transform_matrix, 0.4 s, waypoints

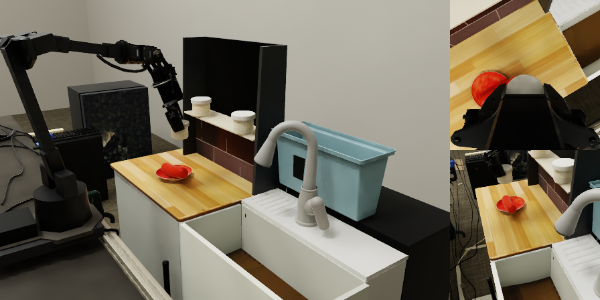R 282 22 164, 29 -17 -94, -49 -87 1, 43. Camera -154 -830 427, 52 79 -33, 83 -56 -1
matrix: 0.822 -0.492 0.286 0.282 -0.462 -0.870 -0.171 0.022 0.334 0.009 -0.943 0.164; gripper: 0.043

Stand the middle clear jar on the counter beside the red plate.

matrix: 0.874 -0.375 0.310 0.262 -0.353 -0.927 -0.126 -0.015 0.335 0.001 -0.942 0.087; gripper: 0.000
